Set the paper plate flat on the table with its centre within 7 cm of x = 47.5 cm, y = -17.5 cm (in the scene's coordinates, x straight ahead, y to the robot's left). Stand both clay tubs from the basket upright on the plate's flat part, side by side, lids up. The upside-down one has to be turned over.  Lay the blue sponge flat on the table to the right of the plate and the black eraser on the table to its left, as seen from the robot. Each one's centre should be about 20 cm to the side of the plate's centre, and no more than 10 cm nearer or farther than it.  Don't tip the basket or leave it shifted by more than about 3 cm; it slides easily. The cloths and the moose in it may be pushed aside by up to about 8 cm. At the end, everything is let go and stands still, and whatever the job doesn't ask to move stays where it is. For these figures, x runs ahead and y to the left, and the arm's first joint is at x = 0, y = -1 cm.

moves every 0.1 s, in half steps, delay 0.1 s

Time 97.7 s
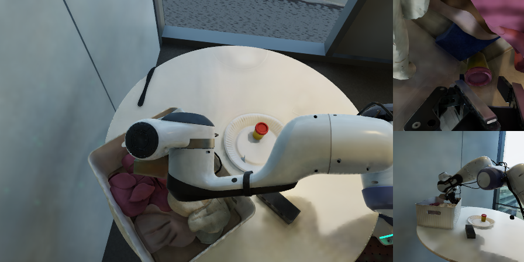C563 R484697346509588546402500519055e596627298

hold
hold
hold
hold
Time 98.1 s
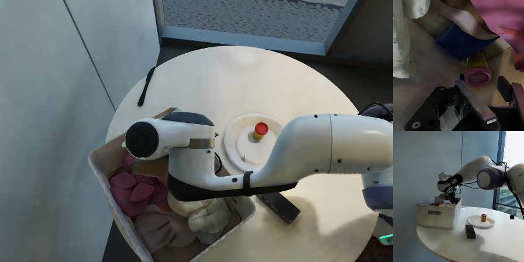C563 R484696346509588546402500519055e597627298

hold
hold
hold
hold
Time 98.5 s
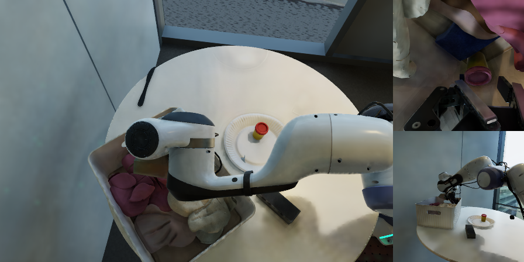C563 R484696346509588546402500519055e597627298

hold
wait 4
R503508505
R503518509
R505526512
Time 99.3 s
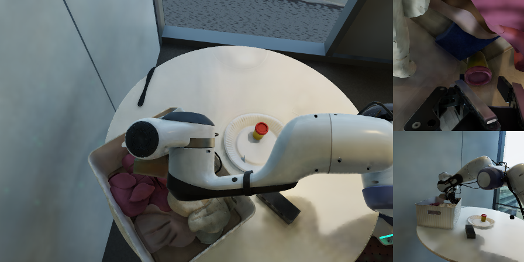C563 R484696346509588546402500519055e597627298

R504534514
R500538513
R499538510
R498538508
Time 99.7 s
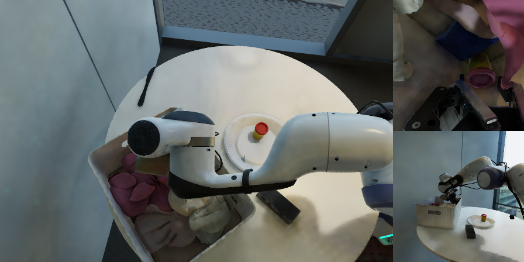C563 R485699348510588546402501519055e597627299

R498540508
R498536506
R500530506
R500524506
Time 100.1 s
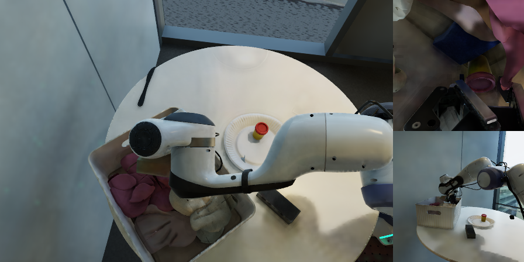C563 R485701348509588546402501519055e596627299

R501522504
R501520504
R501520504
R501518504
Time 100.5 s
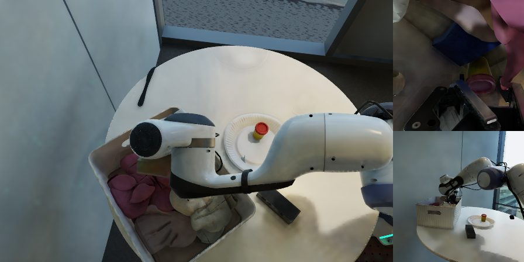C563 R485702348509588546402501518055e596627299

R501512504
R501506504
hold
hold
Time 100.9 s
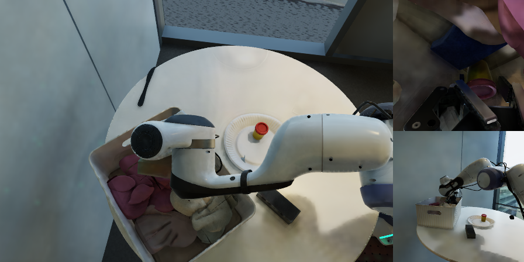C563 R485704348509588546402501519055e596627299

hold
hold
hold
hold
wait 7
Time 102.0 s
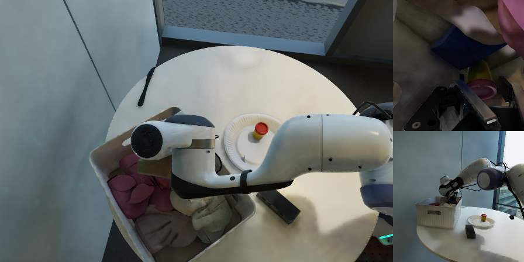C563 R485705349509588546402500519055e596627299

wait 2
R499498502500498500495
R499498502500498500495
R499500502
R498500499
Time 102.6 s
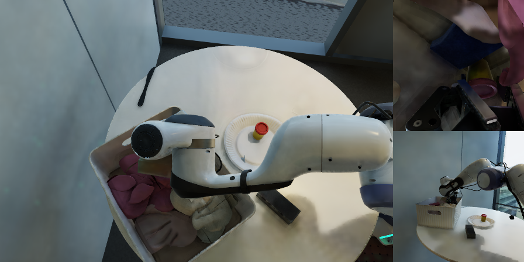C563 R485704349510588546402500520050e596627299

R499498502
hold
R499498502500498500460
R499498502500498500460
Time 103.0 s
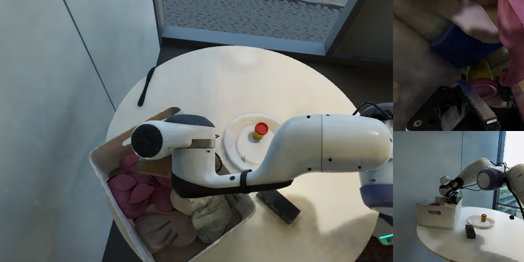C563 R485704350509588547402500519049e596627299

R499500502498498499460
R500500500498498499460
R500500500498498499460
hold
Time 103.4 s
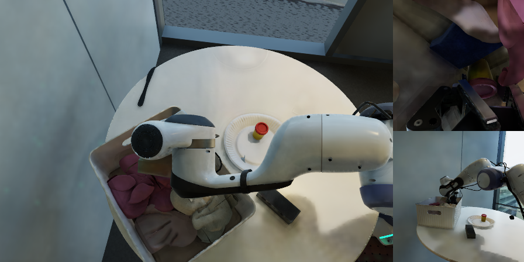C563 R485704350509588547402500519048e596627299

hold
hold
hold
R499476497
R499454496
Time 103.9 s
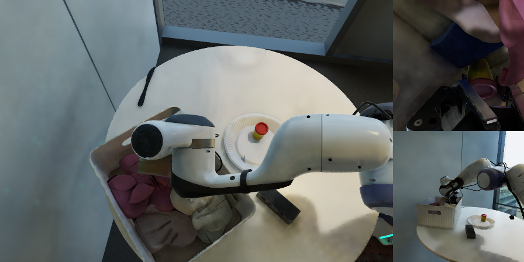C563 R485704350509588547402501519048e596627299

R498428493
R500404487
R500380479499502504490
R501368471500504506490
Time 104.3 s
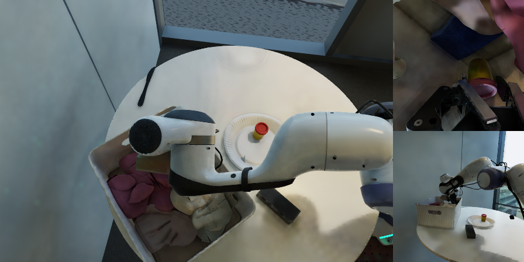C563 R484697350508588547402499517048e597626299

R503350459501504511490
R504336449502502513490
R504338447502502513490
R508346450505502512490
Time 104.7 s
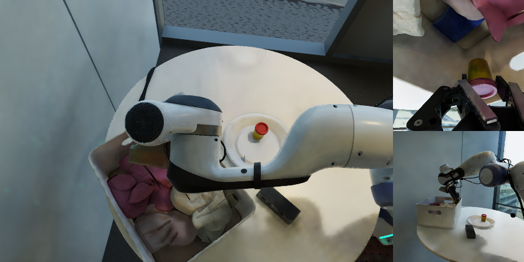C563 R482678346502588548402492517048e599623298

R508378463504504508490
R509408471504504506490
R508444482
R508470488
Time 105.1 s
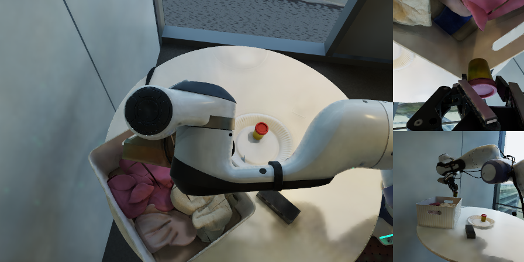C563 R481661342496588548402486517048e602620296

R509482490
R511484493
R509484490
R509484490
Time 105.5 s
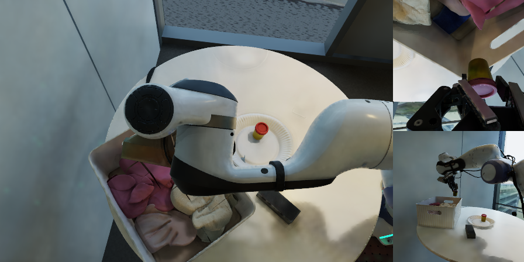C563 R481659341496587548403486517048e602620296

R507486492
R502492494
hold
hold
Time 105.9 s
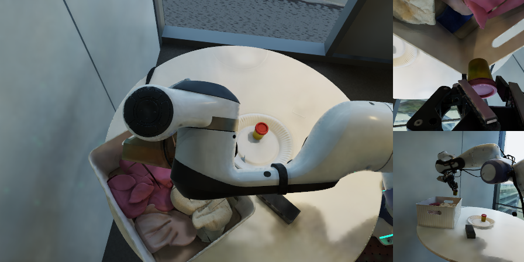C563 R483657340497587549403487518048e602620295

R497504503
R497504501
hold
hold
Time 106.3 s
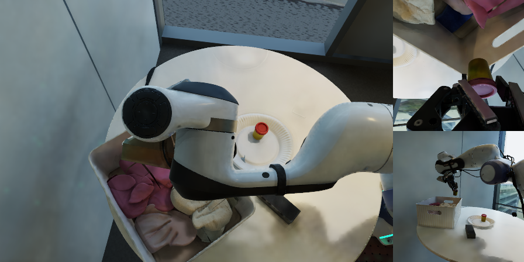C563 R483658340498587550403487518048e602620295

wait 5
R527498500498496499490
R554496501499494497490
R608494499497486495490
R655490495496480492490
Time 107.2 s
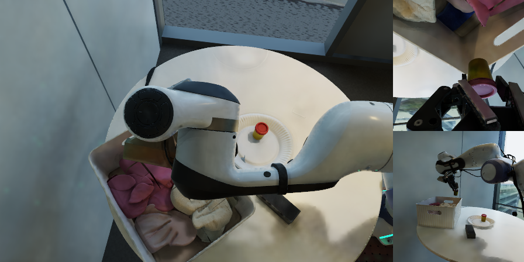C563 R484657341498586551402487518048e605617295

R695492487494476492490
R724502482492472491490
R740554478490468486490
R747612476490464480490
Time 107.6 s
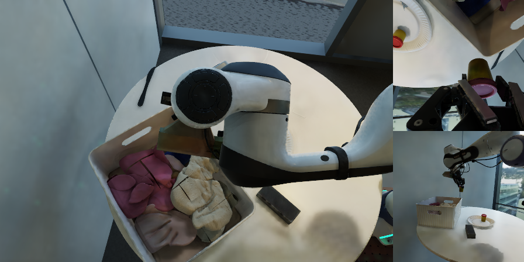C563 R502646344493585552402485512048e625602297

R733680474491462474490
R718720469493462475490
R698732465495462477490
R677710466495464484490
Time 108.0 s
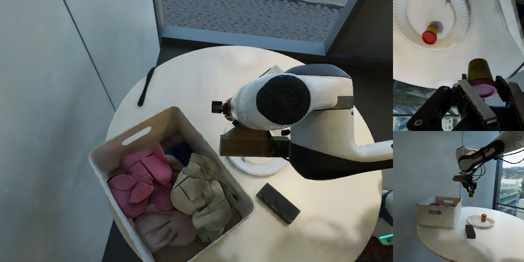C563 R530660344495587550400495500048e652593301

R641662474494468494490
R612628479492474499490
R577598483493482502490
R554582484494488504490
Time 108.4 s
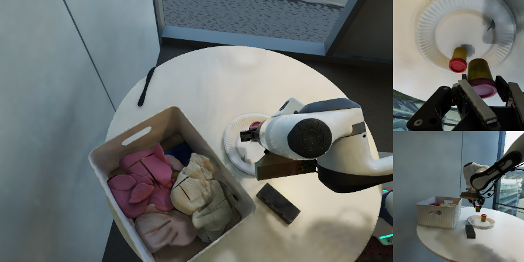C563 R548686343496587549401503487048e665592304

R532574485496492505490
R521572486496494505490
R514570488496496505490
R511572491497496503490
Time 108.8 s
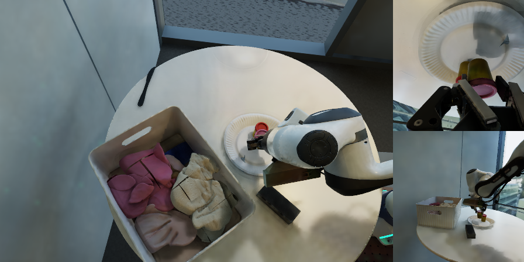C563 R552696342494588548401502484048e667593304

R506554494
R506538494
R504522495
R504514493
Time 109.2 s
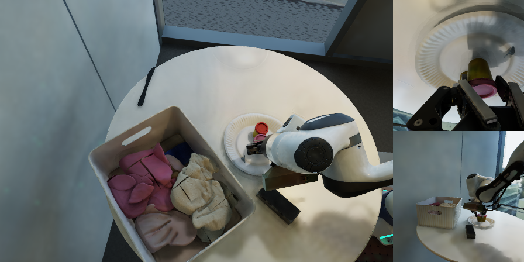C563 R553702341494588548401502484048e665592304

R504510493496498505490
R506510494
R508508496
R508506496
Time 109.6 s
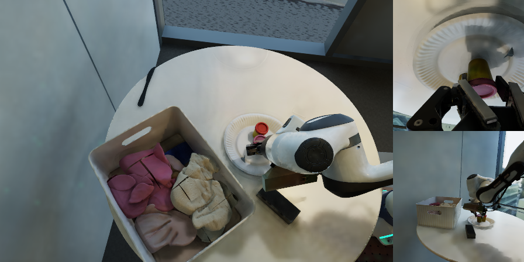C563 R553703341493588547401501483048e664592304

R506500496
R505496497
R503494499
R503494499
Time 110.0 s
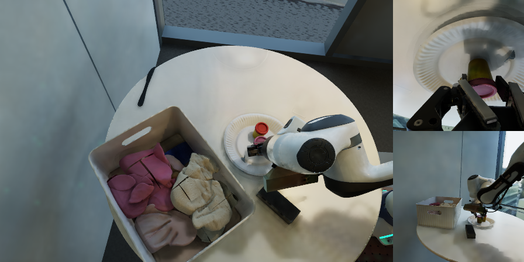C563 R553704341492588546401500483048e665592304

hold
hold
hold
hold
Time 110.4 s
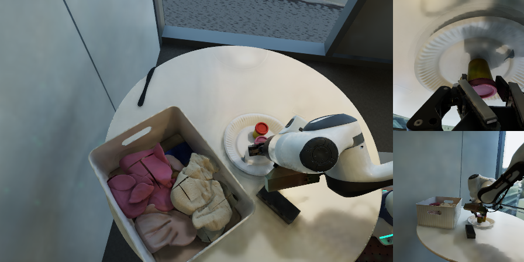C563 R554703340491588546402499483048e666593304

hold
R499502502501500498522
R499502502501500498522
R499502502501500498522
R499502502501500498514
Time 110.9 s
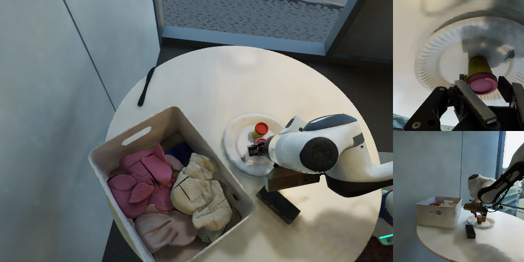C563 R554703340491588546402499483061e666593304

R499502502501500498505
hold
hold
hold
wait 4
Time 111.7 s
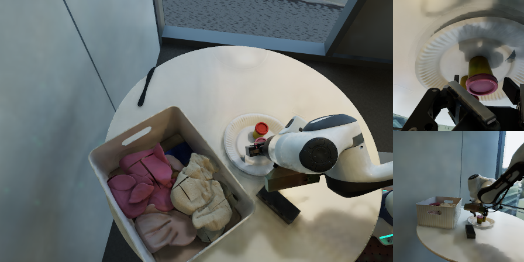C563 R554704340492588546401500483070e666593304

hold
R497498501
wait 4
R501470498
R501442498
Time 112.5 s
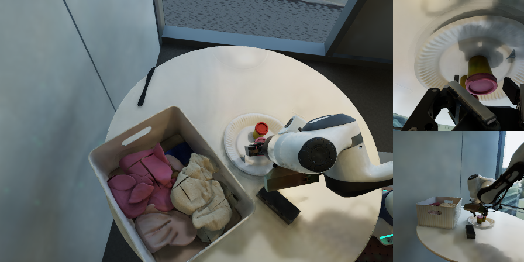C563 R554703341492588547401500483070e666593304

R478398495495510503468
R462366488489522507468
R428354481483540513472
R402356477477552518482
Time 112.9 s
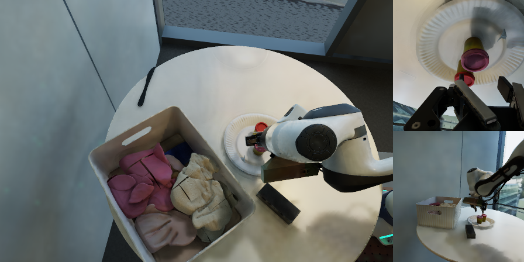C563 R550690343494588546401499490051e666593304

R377374477475564519492
R356392479475572519500
R332424482475578519500
R314448483473580519500
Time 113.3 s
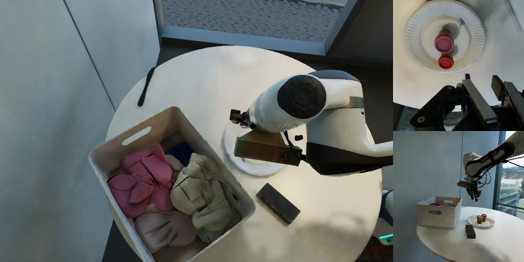C563 R536669342496593537403488519038e657593302

R303478487474580517500
R296498493474578517500
R299518499476578517500
R303532500475580519500
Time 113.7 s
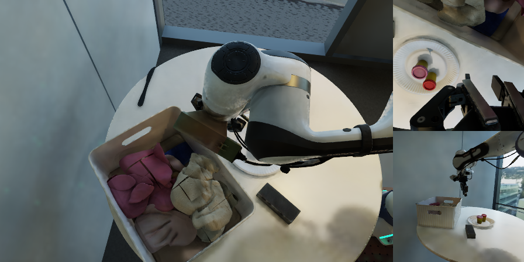C563 R511663340498597525418484555038e631600300

R348560504480560504500
R391584507484540491500
R438600510489524482500
R468610509490516480500
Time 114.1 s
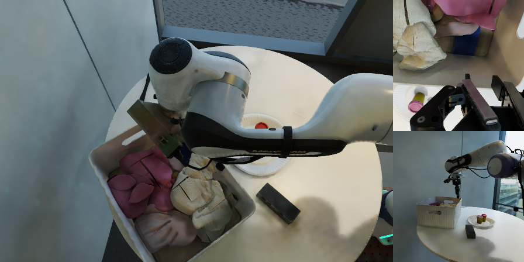C563 R493673341504598517436490576038e607615302

R484602505491510482500
R491590501492508487500
R494572500492508493500
R495558496492506498500
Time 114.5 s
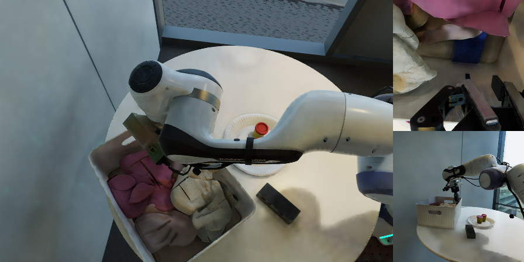C563 R491690343516598515438498578038e597627304

R496550494493506502500
R496550494494506504500
R496554494494506506500
R498560493494506506500
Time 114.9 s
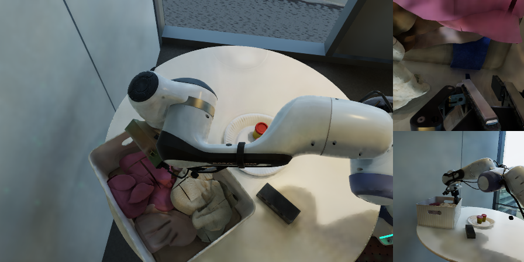C563 R491698344518597515438499578038e595629304

R500556487492506506540
R504550482492506504540
R505534477491506503540
R504522474489506503531
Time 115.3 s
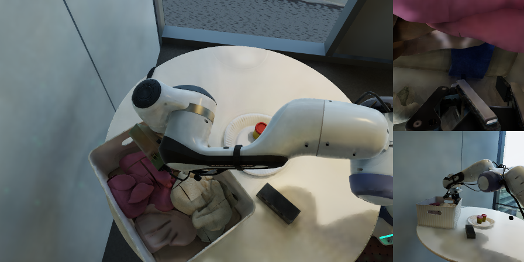C563 R492705344519597514438500578056e595629304

R505514472487508500521
R505510470485508500511
R505516472487508500500
R504522476487508500500
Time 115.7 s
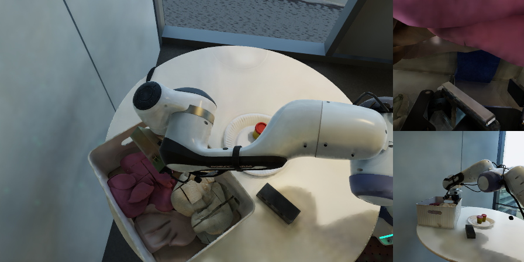C563 R493708343520597511439503579082e595629304

R503532478489506501500
R502540482491506501500
R501532484491506501500
R497522482491506503500
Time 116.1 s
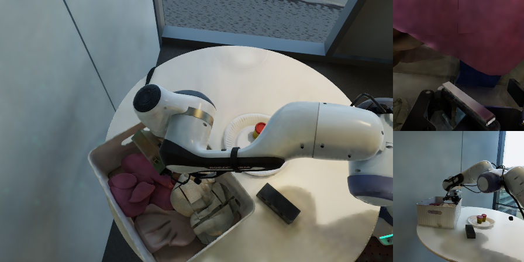C563 R494711342522597510439505579082e594630304

R495514482492506504500
R495508482492506506500
R495506482492506506500
R495506482492506506500
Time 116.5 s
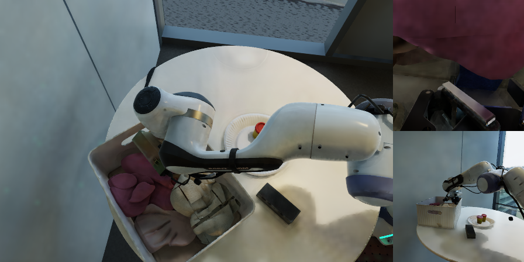C563 R494712342522597510439506579082e594631304

R497504484492506504500
R500502487495504503500
R503498490
R504496493
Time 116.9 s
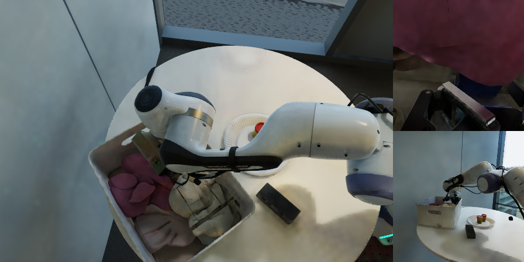C563 R493714340520598507440507580082e594631304

R504496495
R503496497
R502496501
hold
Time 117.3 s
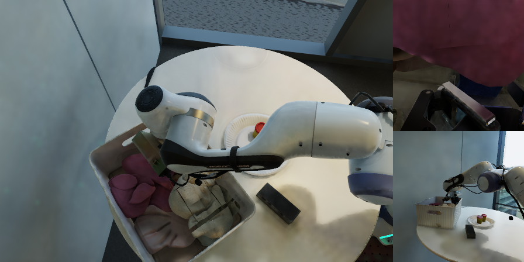C563 R494713339520598506441507580082e595630304

hold
hold
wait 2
R499500502500500500460
R499500502500500500460
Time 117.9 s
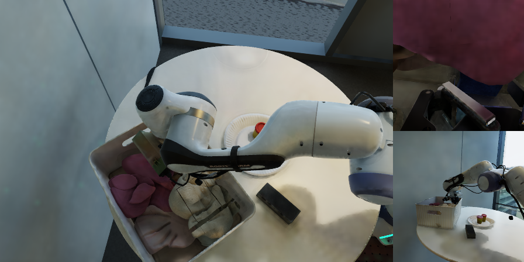C563 R494713339520598506441507580080e595630304

R499500502500500500460
R499500502500500500460
R499500502500500500460
R499500502500500500460
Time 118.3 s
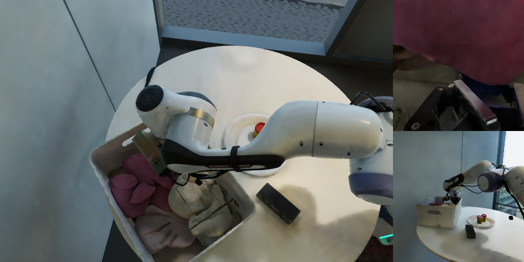C563 R494713339520598506441507580058e595630304

R499500502500500500460
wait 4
R495490509509502505490
R490480518517502512490
R486468523524504516490
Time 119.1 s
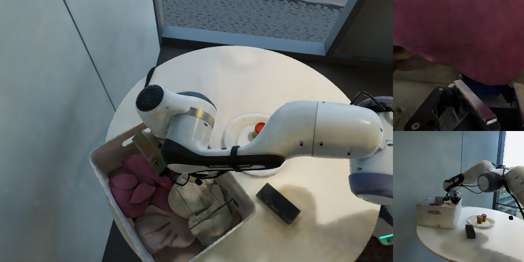C563 R493713340519598506441506581058e595629304

R489460528532504519490
R491452527537502516490
R493450527542500513490
R493446527547496511490
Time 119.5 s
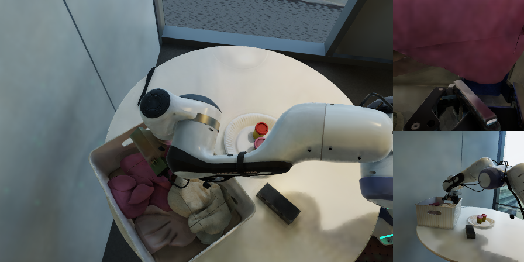C563 R490709343510598519443491582058e598625301

R493444529552494508490
R492440525551492506490
R493438523547490503490
R492432518542490499490
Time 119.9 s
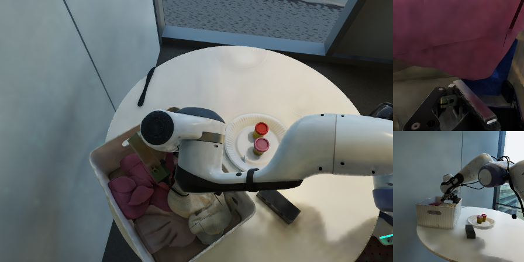C563 R488702347507591540442471576058e600622295

R494428519541488496490
R495420517535492488490
R498412512531494481490
R497406510527498475490
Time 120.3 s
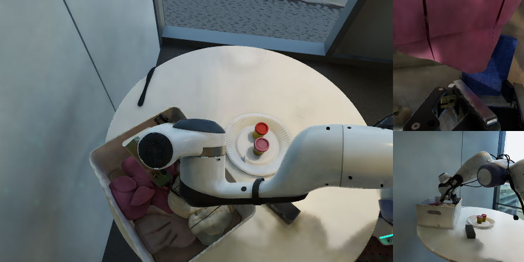C563 R488694348507583555438460567058e600622291

R490406512528496471490
R484400510518496483490
R481394507511494493490
R482378503500494506490
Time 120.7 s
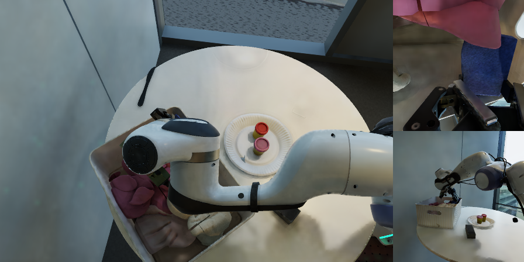C563 R489681348514578560434462565058e598624290

R488364498493496515490
R494376494488496517490
R499394491486496517490
R501432492491496510490
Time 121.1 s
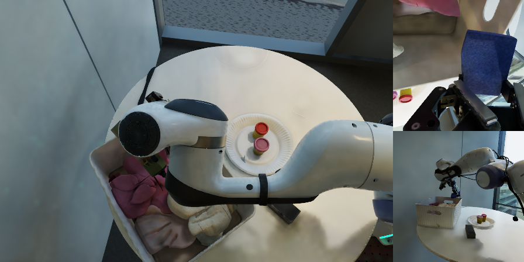C563 R487663348507581559437458565058e600623291

R500466494495496503490
R497490495
R497502497
R497502497
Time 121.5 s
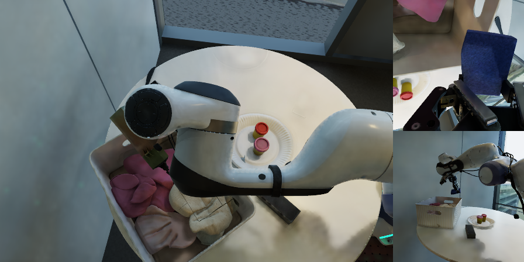C563 R488656348503583556439458567058e602620292

R497502497
R495502496
R494502498
R494500500
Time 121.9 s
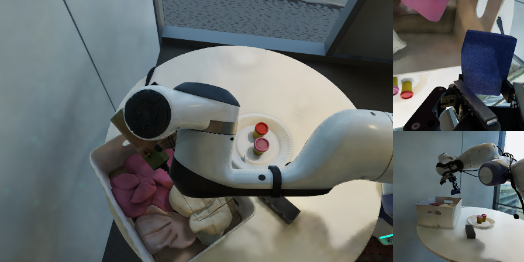C563 R488657347504583556437459566058e602620292

R495498503
R497496503
R499496504
hold
